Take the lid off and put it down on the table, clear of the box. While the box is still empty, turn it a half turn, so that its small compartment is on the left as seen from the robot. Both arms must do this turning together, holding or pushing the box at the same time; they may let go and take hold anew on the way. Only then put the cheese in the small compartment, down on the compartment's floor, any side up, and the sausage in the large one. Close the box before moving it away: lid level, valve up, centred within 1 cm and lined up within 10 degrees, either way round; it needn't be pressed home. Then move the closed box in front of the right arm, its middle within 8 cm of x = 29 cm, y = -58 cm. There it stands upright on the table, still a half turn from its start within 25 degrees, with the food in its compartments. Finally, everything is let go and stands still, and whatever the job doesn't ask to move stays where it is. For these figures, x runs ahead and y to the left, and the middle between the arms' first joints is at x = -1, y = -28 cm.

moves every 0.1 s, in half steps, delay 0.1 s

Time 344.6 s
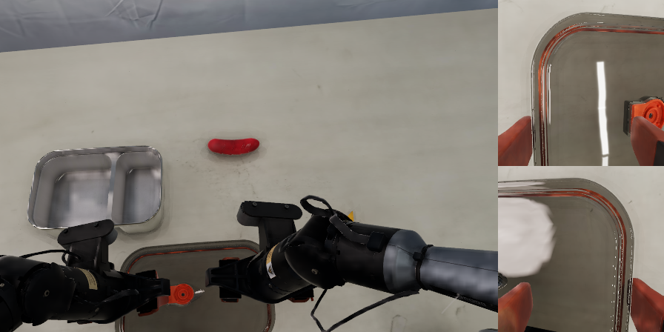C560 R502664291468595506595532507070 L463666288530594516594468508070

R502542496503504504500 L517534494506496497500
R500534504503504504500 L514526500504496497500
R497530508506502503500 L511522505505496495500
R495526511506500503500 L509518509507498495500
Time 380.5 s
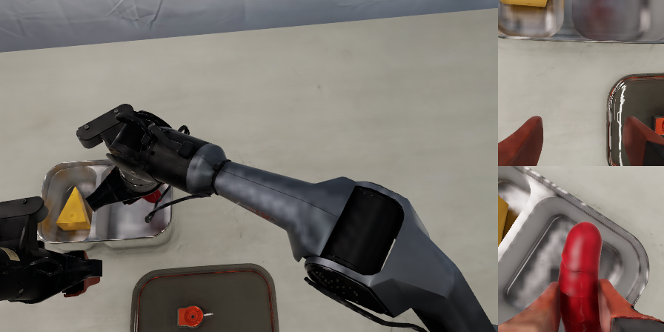C560 R457660332478593529581501558026 L441656294522595522597476506059

R483482490502528502490 L506494497
R496482502502516502490 L504494497
R505482511504508502490 L504494497
R506480513504506502490 L504494497
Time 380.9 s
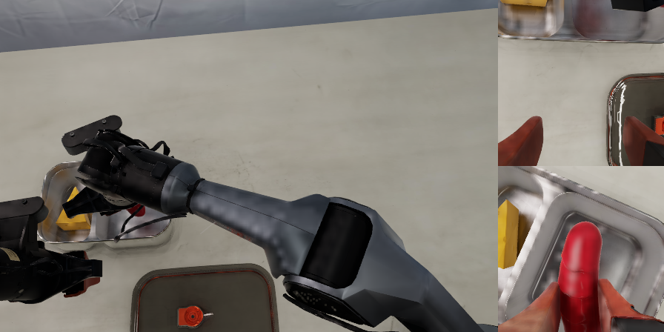C560 R453660328482593531588502547026 L441656294522595522597476506059

R506480513504504502490 L506494497
R506480513504504502490 L506494497
R506482513504504502490 L504496497
R505480513504504502490 L504496498
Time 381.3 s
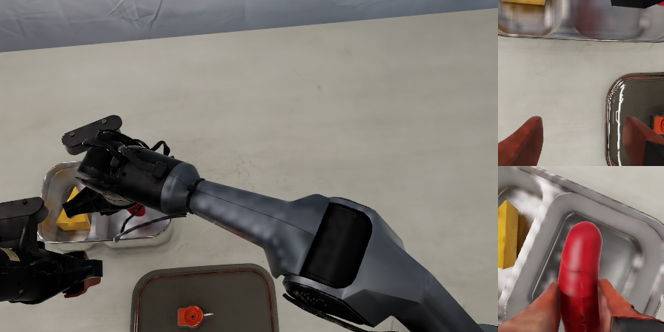C560 R453660328482593531588501547026 L441656294523595522597476506059

R506480513504504502490 L504496498
R506480513504504502490 L504496498
R506482513504504502490 L504496498
R506480513504504502490 L502496498
R505480513504504502490 L502496498
R505480513504504502490 L502496498
R506480513504504502490
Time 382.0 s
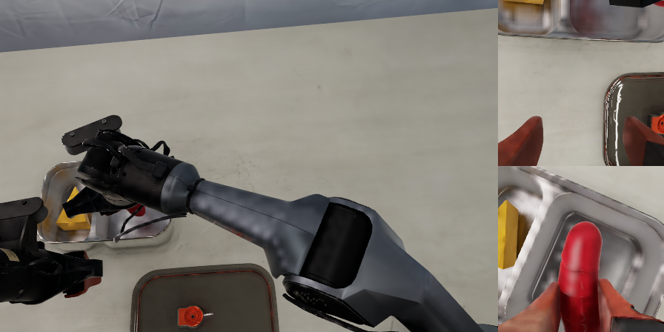C560 R453660328482593531588501547026 L441656294523595522596475507059

R506480513504504502490
R506504513502504500490
R504526515
R504546515500504498490
R504554517
R504540517
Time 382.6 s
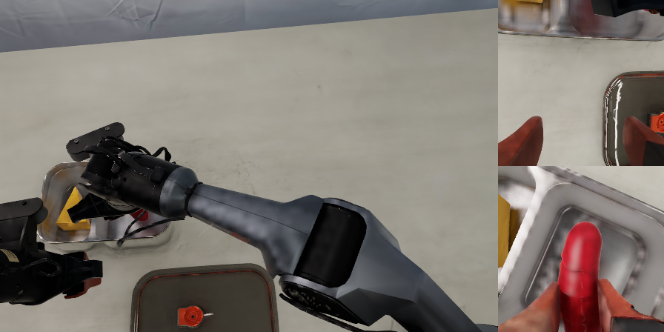C560 R454666328484594529588500547026 L441656294524595522596474507059

R502528516504504502490
R500518518504504502490
R500514518504504502490
R500506516504504502490
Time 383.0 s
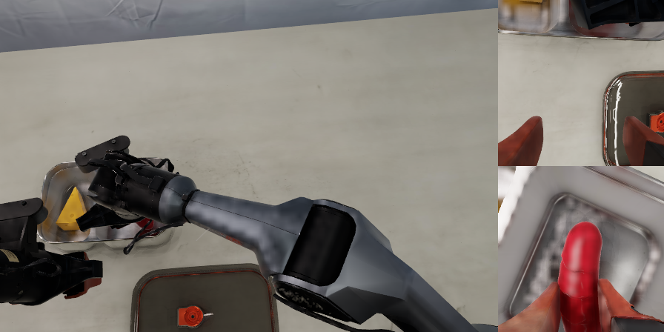C560 R454674328485595529588499547026 L441656294524595522596474507059

R500500516505504505490
R500500516505504505490
R500502516505504505490
R500502514503502504490
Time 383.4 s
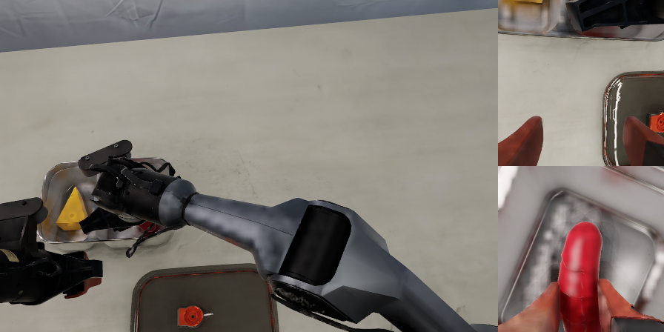C560 R454677329486595529588499547026 L441656294524595522596474507059

R501504512
R503504512
R505502513504504500514
R507502511502504500513
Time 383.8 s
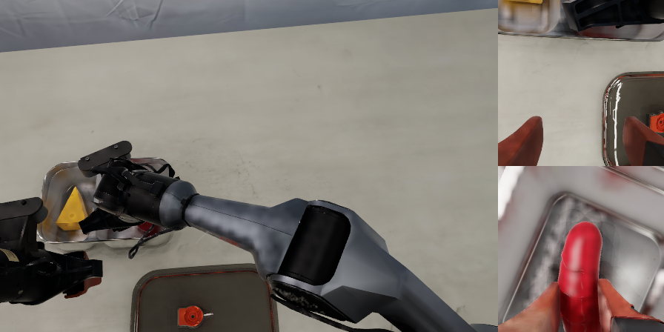C560 R453677329484594530588500547028 L441656294524595522596474507059

R507502511502504500509
R505494511
R503488510
R503486512
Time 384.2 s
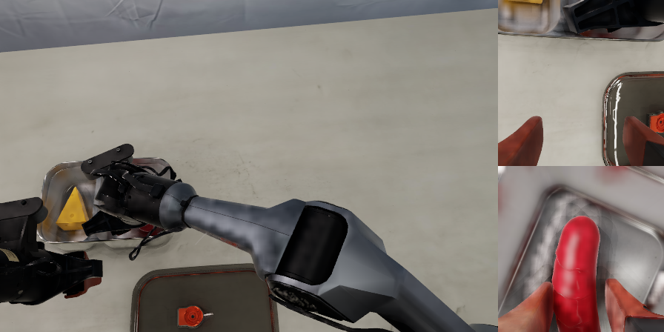C560 R454680329485594529588499547038 L441656294524595522596474507059

R501486512
R501484512
R501484512
R501484512503502504500
R501484512
R501484512
R501484512
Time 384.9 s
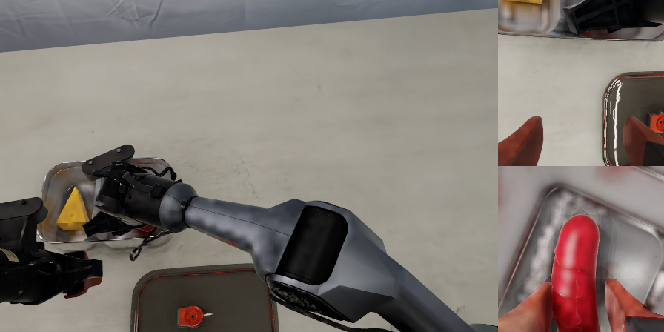C560 R454680329486595529588499547038 L441656294524595522596474507059

R501484512
R501484512
R501484512
R501456512503504504500
R503426512505504507500
R503392510507504509500
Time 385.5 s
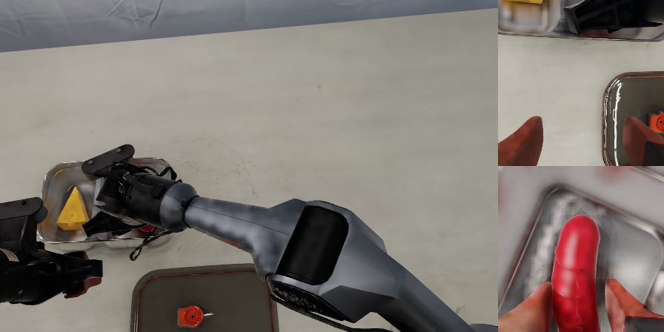C560 R454679329485594529588499547038 L441656294524595522596474507059

R503366510509502511500
R521370496505506513500
R541384481500508514500
R574430455490514513500 L520514488496502498500
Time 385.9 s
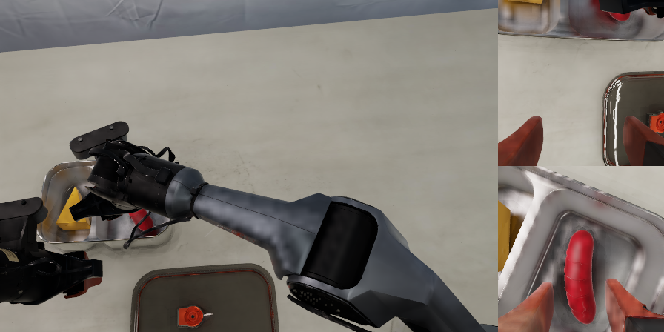C560 R455661328480593532589503546038 L441656294524595522596474507059

R595468433482520514500 L539528477493502493500
R604492424480524516521 L565548460487502488500
R604498422480524518521 L583562450486502486500
R600502422479524520511 L578560453485502488500
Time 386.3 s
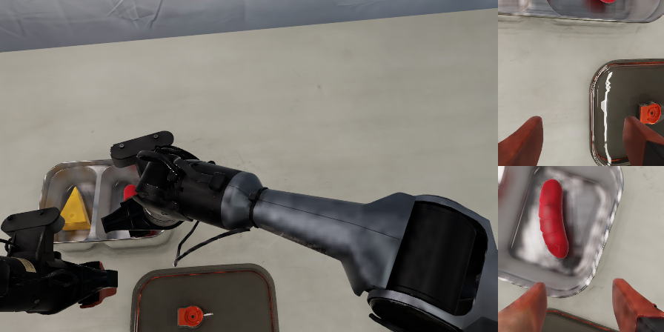C560 R472657317479594526592510537053 L449659290528594518595471505059

R598506421479524520500 L567554460487500490500
R596516423479524520500 L539536475493498495500
R596526423479524520500 L518522486
R596532425479524520500 L505514495
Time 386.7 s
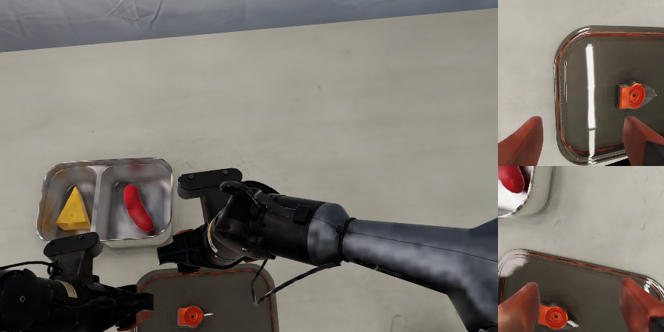C560 R490660302475595517595521524059 L459666284533593513594466506059

R596534427480524518500 L500512496
R580528437484522516500 L498512496
R567522448486518514500 L497510496
R536510472495510511500 L497510494
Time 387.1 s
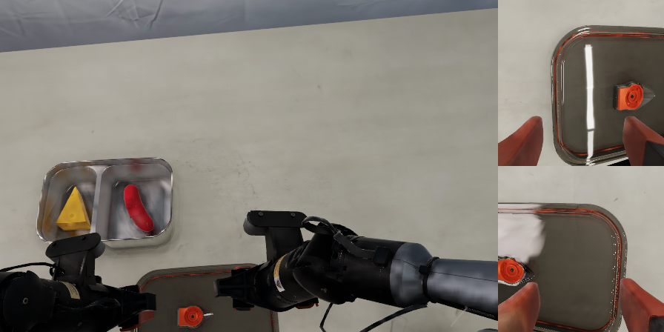C560 R506666289470595509595529509059 L459666284534593513594465507059

R513500490499506508500 L497510494
R500492502501502506500 L497510496
R495492505 L497510496
R498494504 L497510494
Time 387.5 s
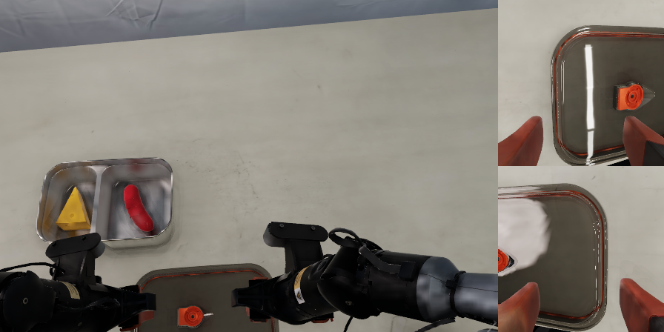C560 R510667286467594508594532506059 L459666284534593513594465507059

R498494504 L497510494
R499494506 L497510496
R499494506 L497510494
R500494504 L497510494
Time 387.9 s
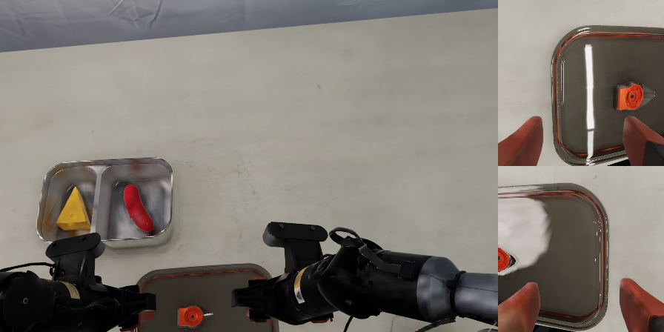C560 R509667286467594508594533506059 L459666284534593513594465507059

R500494504 L497510494
R500494504 L497510494
R500494504 L497510494
R500494504 L498510496
R500494504 L500506498
R500496504
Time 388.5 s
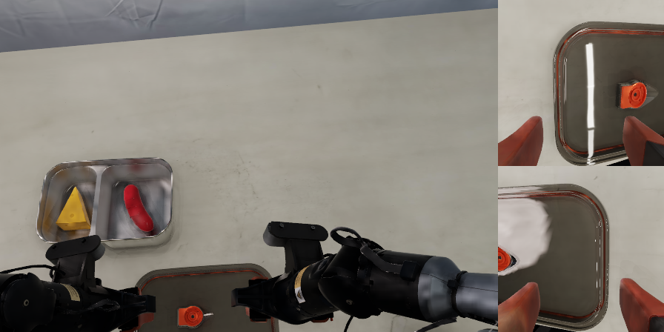C560 R509667286467594508594533506059 L459667284533594512594466507059

hold
hold
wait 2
R498524502498500500500 L502526502496502500500
R498546502496498500500 L504548502494502499500
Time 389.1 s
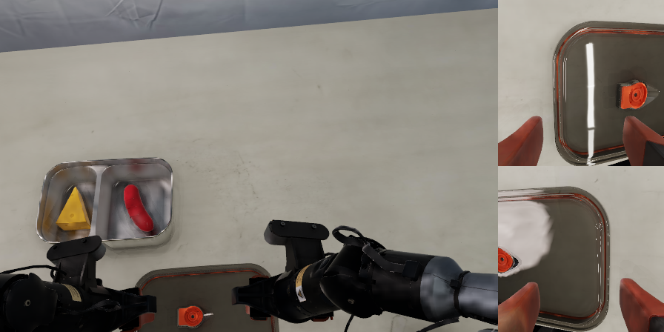C560 R509667287466594508594534506059 L459668283533594512594466508059

R498544500 L504542502
R498544500496498498500 L503538504498502500500
R498542500 L503536504
R500534500 L502528502
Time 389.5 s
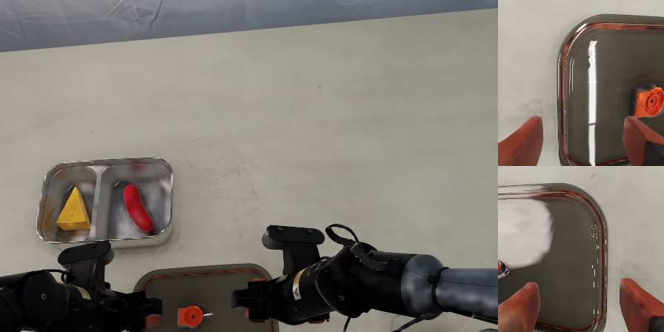C560 R509673287465594506594534506059 L460675283533594508594466508059

R496528500 L506520503
R492522499 L510516501
R488516499 L514510502
R484508496 L516504500
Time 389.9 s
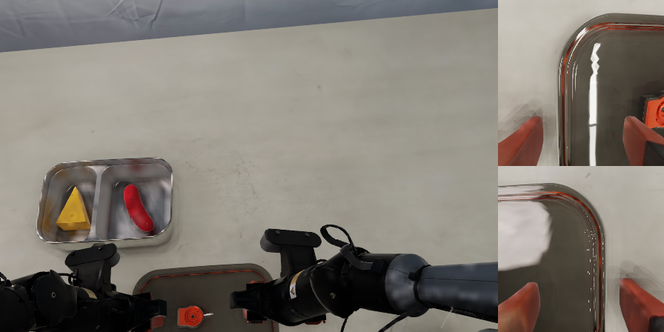C560 R508677287466594506594534505059 L461678284533594508594466508059

R480502496 L516500500
R476500497 L516498502
R476500497 L516498502
R476500497 L516498502
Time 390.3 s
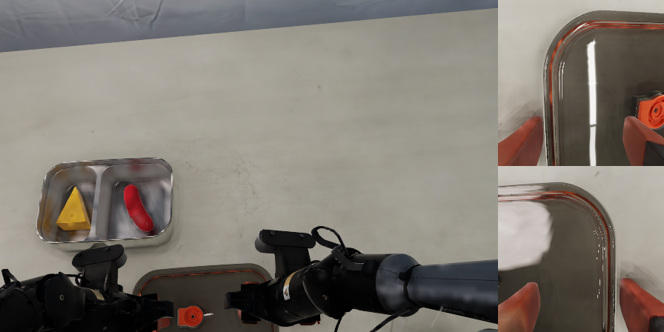C560 R506677287466594506594534505059 L463679284533594509594466508059

R482500496 L514498504
R484500496 L510498503
R484498498 L508498503
R484496498 L508498503
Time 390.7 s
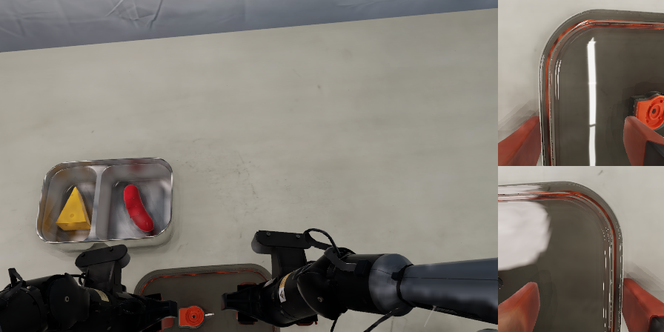C560 R506678287467594506594533505060 L464679284533594509594467508059

R482496498 L508498503
R484496498 L508498503
R484496498 L508498503
R484496498 L508498503
R484496498 L508498503
R484496498 L508498503
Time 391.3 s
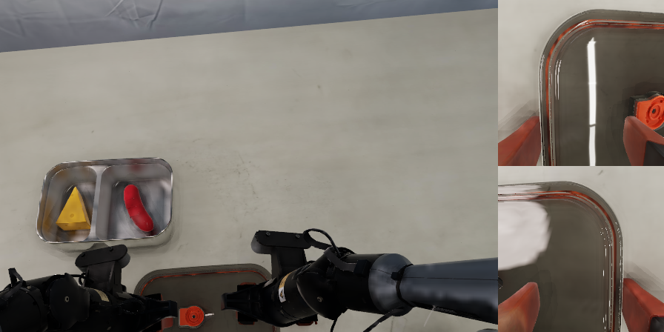C560 R506678287467594506594532505060 L464679284533594509594467508059

R484496498 L508498503
R484496498 L508498503
R484496498 L508498503
R484486498 L508486503
R484476498 L508476503
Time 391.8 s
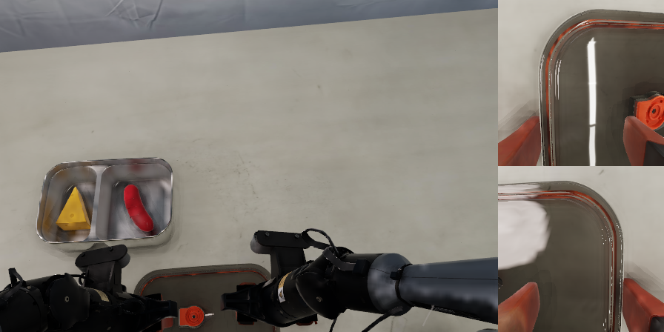C560 R506678287468595506595532505060 L464679284533594509594467508059

R482466500500500504500 L510466503
R484458500 L511456505
R484466502 L511462505
R485474504 L511472507
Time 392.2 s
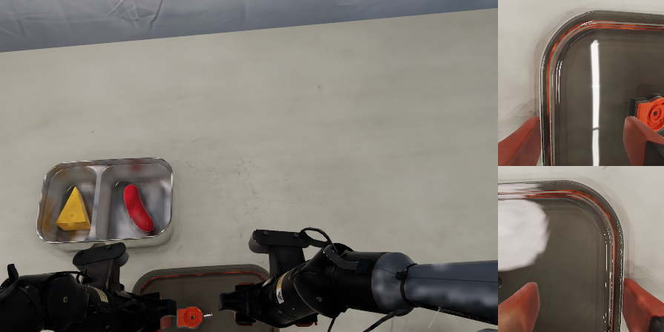C560 R505675286469595504595531505060 L464676283531595507594468509059

R483482506503500506500 L511482509
R485484506503500506500 L511484509504502497500
R485486506501500506500 L511484509505502495500
R483486506501500506500 L511484509505502495500
R483486504503500506500 L511484509
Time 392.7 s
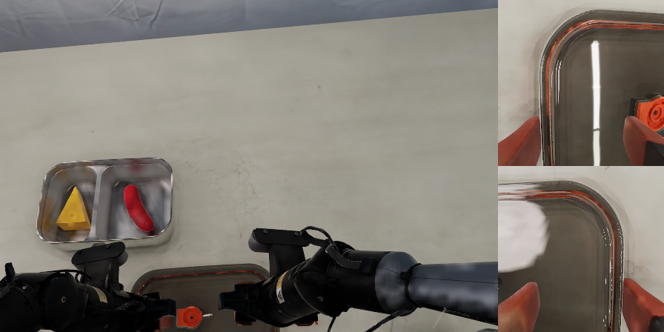C560 R505674286469595504595531505060 L464675283531595507594468509059

R483486506503500506500 L511484509
R483486506503500506500 L511484511
R483486508503500506500 L511486509
R483486508503500506500 L509488509
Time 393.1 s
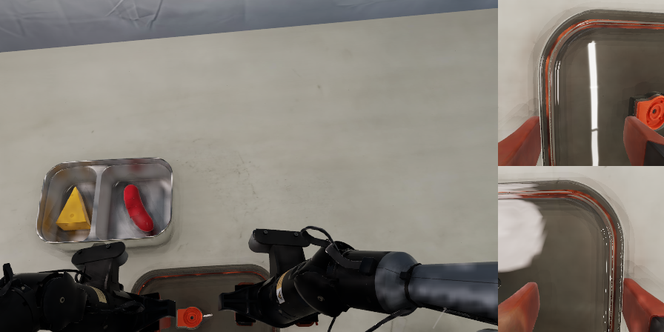C560 R505674286469595504595531505060 L464674283532595507594468508060

R483486508503500506500 L509490509
R483486508503500506500 L509490509
R483486508503500506500 L509490509
R481486508503500506500 L509490509
R481486506503500506500 L509490509
R483486506503500506500 L509490509
R483486508503500506500 L509490511
R483486508503500506500 L509490511
R483486508505500507500 L507492509
R481486508505500507500 L505494507
R481486508505500507500 L505494507
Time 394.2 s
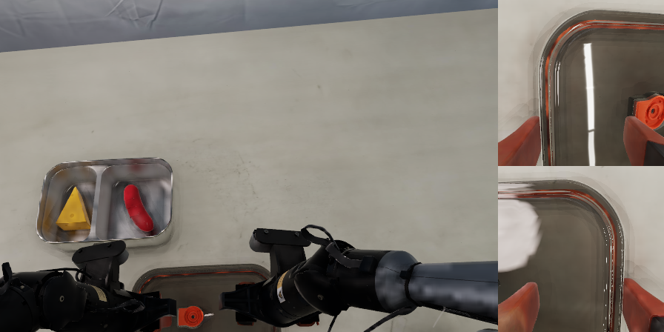C560 R506674286470595503595530504060 L464674283532594507594467507060

R481478508503500508500 L505486507
R481468508503500508500 L503478508
R479456508503500508500 L503466508
R477448509505500509500 L501460508
